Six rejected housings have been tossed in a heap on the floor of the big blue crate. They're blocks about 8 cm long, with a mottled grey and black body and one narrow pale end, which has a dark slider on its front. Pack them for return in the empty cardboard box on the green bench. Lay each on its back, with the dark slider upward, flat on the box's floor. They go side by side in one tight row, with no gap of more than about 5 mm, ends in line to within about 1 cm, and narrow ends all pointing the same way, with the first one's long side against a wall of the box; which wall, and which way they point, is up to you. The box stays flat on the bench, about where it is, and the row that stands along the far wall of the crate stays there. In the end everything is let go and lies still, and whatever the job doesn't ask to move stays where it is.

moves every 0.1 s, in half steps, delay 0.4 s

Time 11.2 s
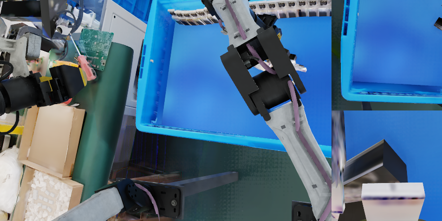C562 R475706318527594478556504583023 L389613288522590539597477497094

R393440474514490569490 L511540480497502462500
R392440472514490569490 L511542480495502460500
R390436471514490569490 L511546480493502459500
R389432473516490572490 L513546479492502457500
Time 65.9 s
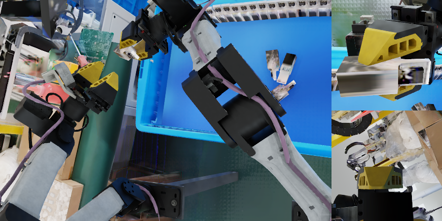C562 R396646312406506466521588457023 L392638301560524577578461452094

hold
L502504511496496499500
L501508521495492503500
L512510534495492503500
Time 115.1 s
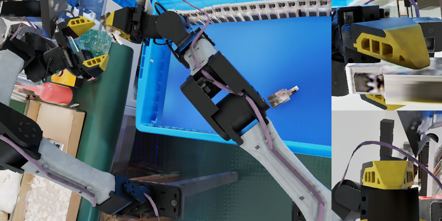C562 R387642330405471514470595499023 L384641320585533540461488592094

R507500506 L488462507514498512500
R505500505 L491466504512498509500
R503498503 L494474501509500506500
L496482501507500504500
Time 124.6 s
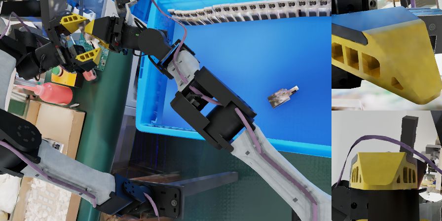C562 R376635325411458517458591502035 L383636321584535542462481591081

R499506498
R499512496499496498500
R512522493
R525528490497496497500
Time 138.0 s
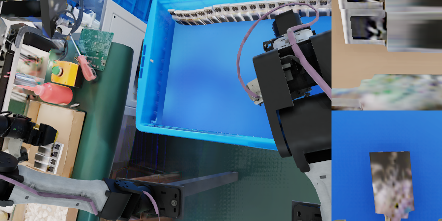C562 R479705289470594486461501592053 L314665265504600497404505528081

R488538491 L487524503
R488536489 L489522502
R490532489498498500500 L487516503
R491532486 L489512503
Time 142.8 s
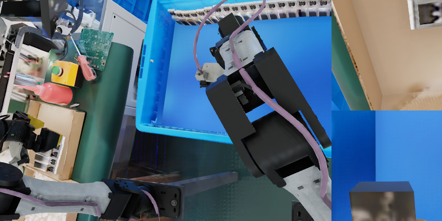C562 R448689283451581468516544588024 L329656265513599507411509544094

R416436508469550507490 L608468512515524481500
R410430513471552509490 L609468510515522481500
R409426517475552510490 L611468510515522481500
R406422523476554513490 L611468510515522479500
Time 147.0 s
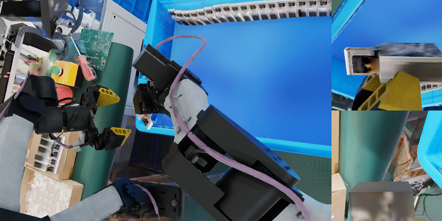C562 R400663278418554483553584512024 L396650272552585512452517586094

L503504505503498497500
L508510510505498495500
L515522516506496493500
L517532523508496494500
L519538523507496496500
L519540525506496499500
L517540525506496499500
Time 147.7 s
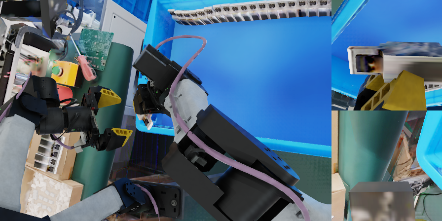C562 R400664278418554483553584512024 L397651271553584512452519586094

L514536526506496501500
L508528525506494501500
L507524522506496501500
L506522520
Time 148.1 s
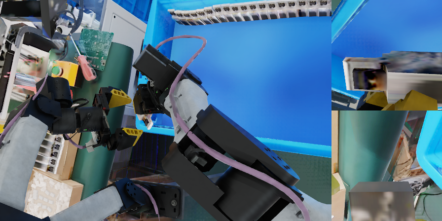C562 R400664278418554483553584512024 L401657272555582512452519586094

L506522516504500499500
L507520514
L503516513
L503514511
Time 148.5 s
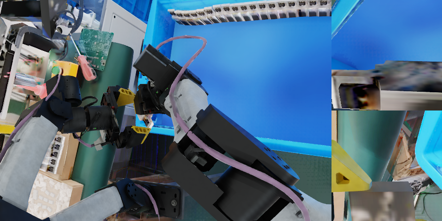C562 R400664278418555482554584511024 L404661273555583513452518586094

L504512509502502500500
L504512507
L502508507
L498508508
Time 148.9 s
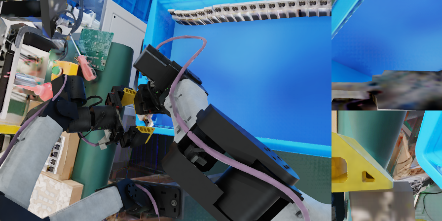C562 R400664278418555482553584511024 L405663273555582513452518586094

L498508508
L498508508
L498506508
L499506506
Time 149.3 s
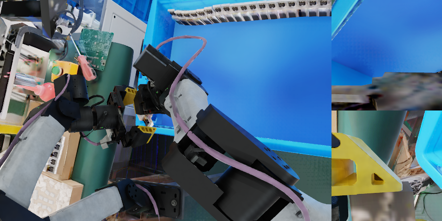C562 R400664278418555482553584511024 L406664273555582513453518587094

L499502504
hold
hold
L500500500500500498472
L500500500500500498472
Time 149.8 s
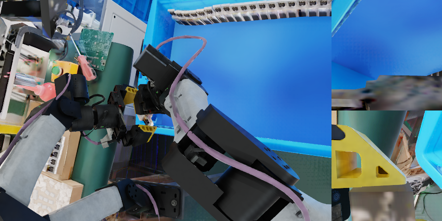C562 R400664278418555482553584511024 L406664274555582513453517587094

L500500500500500500485
L500500498499500498487
L500500498500500498487
L500500498500500498487
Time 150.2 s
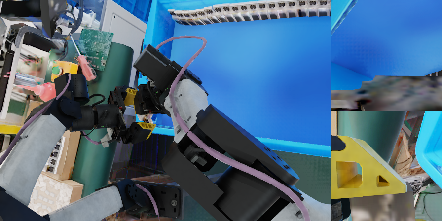C562 R400664278418555482553584511024 L405664275555583514453517587081

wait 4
R500498502502500500527
R500498502502500500527
R500498502502500500520
L497498503
L495498503
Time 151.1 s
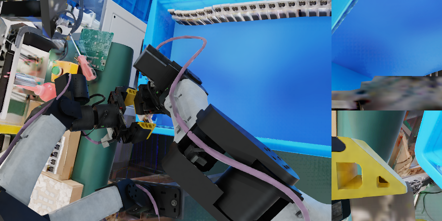C562 R400664278418555482554584511027 L406665274555582514453517587080

L495498503
L495498503
R502498499502498500500 L495498503
R515490499503496503500 L491502502503504505490
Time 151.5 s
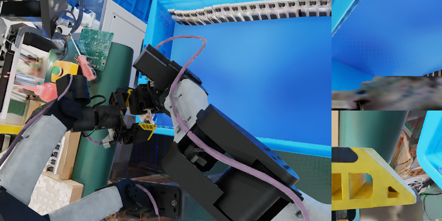C562 R400664278418554482553584512050 L406665274556581513454518587080

R527480500503494503500 L487504501507510506490
R549468503503494503500 L468514496502506509490
R567458504501494502500 L450522492497502512490
R585460504501496502540 L431518489490494516490
R593468498500496500540 L420508489485488519490
R596484486498496500525 L412494491484486523490
R597492480498494500505 L410486489480484522490
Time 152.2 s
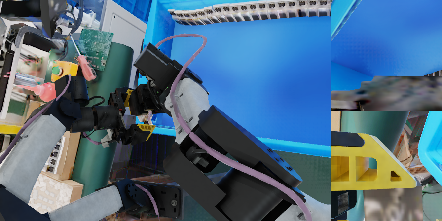C562 R402662278418554481552584515050 L404666274556582514455516588080

R597494480496496499500 L411484485478484523490
R595494482495500497500 L412482481476482521490
R580496482491502496500 L413482479474482521490
R564498482489502495500 L413482479474482521490
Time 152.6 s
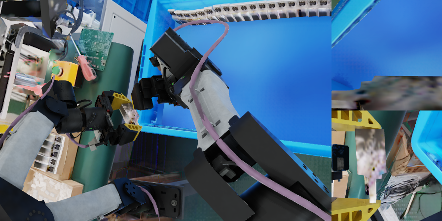C562 R415656280417553483550585517092 L391666274548587514446517583080

R542502481488500497500 L413482479473482520490
R527504480490500498500 L414482479473480520490
R519502480490500498500 L413482479473480520490
R514498485492500500500 L413482479472478522490
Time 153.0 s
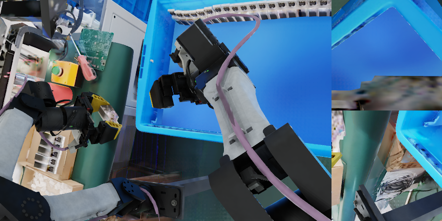C562 R427655280417554484552584516093 L377663273538592511435517574080

R513498487494500501500 L413480477474476523490
R513498489 L413480479474476523490
R513498491 L411480478474476521490
R508498494 L410480480473476520490
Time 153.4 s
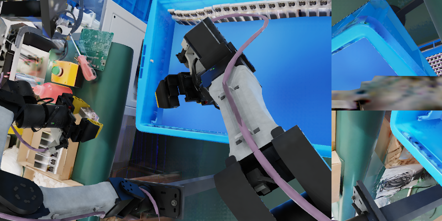C562 R430655279418555483553584514093 L363659273528596506427517566080

R503500497 L411480478472476522490
L411480477472474522490
L411480477472474522490
L411478477472474522490
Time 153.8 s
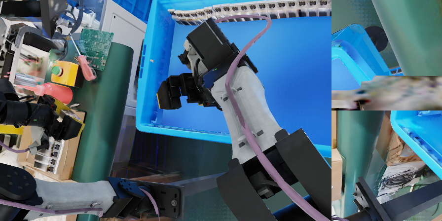C562 R431655278418554483553584512093 L349656273518598501419514556080

L411478477472474522490
L413478475472474522490
L440486475477482517490
L446488477480484514490
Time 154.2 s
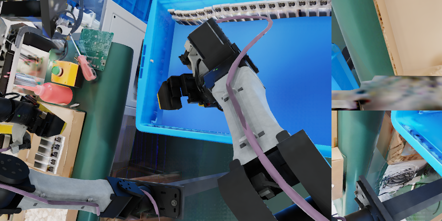C562 R431655278418554482553584512093 L334652272508599494412510545080

L451490480481486510490
L450488486483486510490
L458502488486488509490
L470512487486490505490
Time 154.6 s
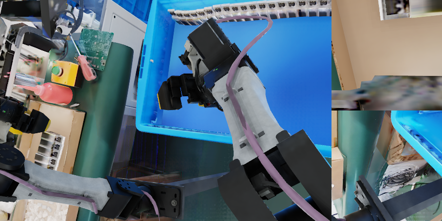C562 R431655278418554482553584512093 L322649272500599486407505536080

L478512489489492503490
L482516488491494504490
L489516487490496506490
L490520489492496506490
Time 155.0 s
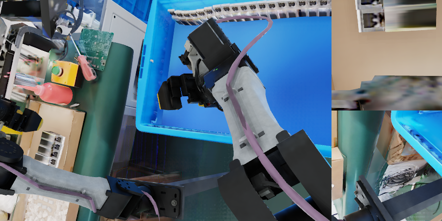C562 R431655278418554482553584512093 L315648272498598483405503531080

L490524489492496506490
L490520491494496507490
L489518493494498507490
L489520493494498507490
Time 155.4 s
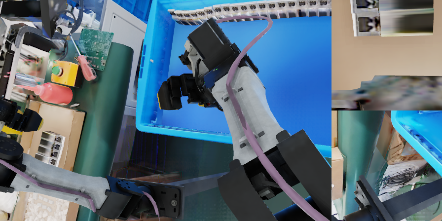C562 R431655278418554482553584512093 L314650271498598481405504530080

L490516491494498507490
L490512491494498507490
L489506493494498507490
L489504493494498507490
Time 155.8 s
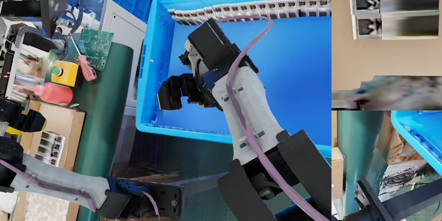C562 R431655278418554482553584512093 L314653271499598481405505529080

L490504491494498507490
L492504492495498505490
L495504495
L497502497
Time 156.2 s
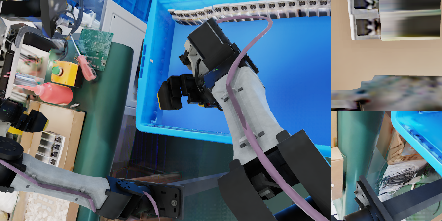C562 R431655278418554482553584512093 L314654271499598481404504529080

hold
hold
hold
hold
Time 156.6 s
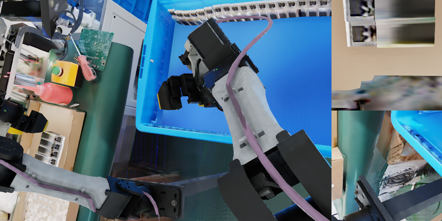C562 R431655278418554482553584512093 L313654270496598479404503529080

L503510513514502495490
L504520526527504492490
L504532528537506492490
L499534529547506495490
L493532521541504502490
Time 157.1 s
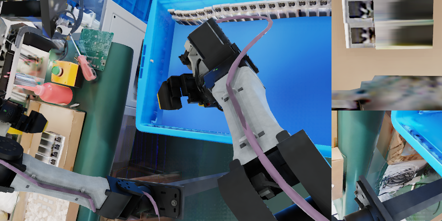C562 R431655278418554482553584512093 L313654270496598478404502528080

L483520519535504508490
L480504522528504511490
L483502521520506511490
L487500520516506510490
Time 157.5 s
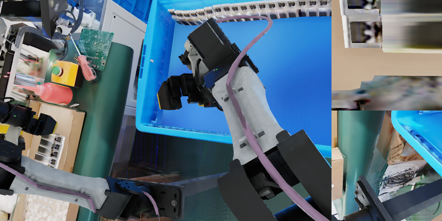C562 R431655278418554482553584512093 L315664270503599488404507527080

L492500515513506507490
L493498513513504505490
L493494513511504505490
L495496511509504504490
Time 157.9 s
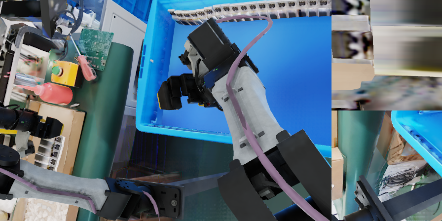C562 R431655278418554482553584512093 L314670270503600496404504527080

L498498508508504502490
L501502506508504502490
L501500506508504502490
L501498506508504502490
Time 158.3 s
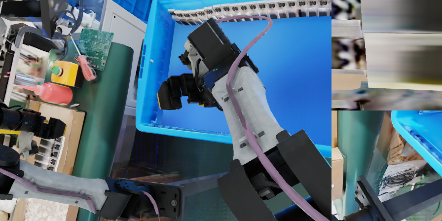C562 R431655278418554482553584512093 L314672270501600497404502527080

L498490510508504502490
L495488511508504502490
L496488509508504502490
L496488509508504502490
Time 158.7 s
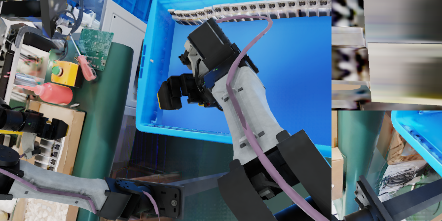C562 R431655278418554482553584512093 L314674270502600497404502527080

L496488509508504502490
L496488509506504501490
L496488509
L497488505
L497488503
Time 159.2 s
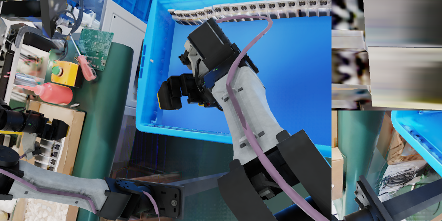C562 R431655278418554482553584512093 L314675270502600498404502527080

L497488503
L498490501
L500496502
L502500499
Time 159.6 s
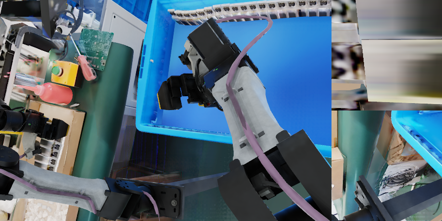C562 R431655278418554482553584512093 L314675270502600500404502529080

L502502499
L503502497
L502502499
L502504499
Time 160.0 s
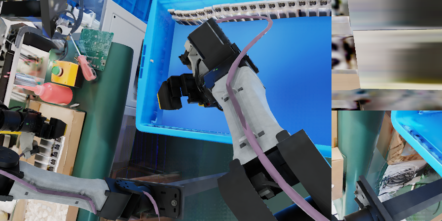C562 R431655278418554482553584512093 L313673271501600501404500529080

L502504499
L500504498
L500504498
L500504498
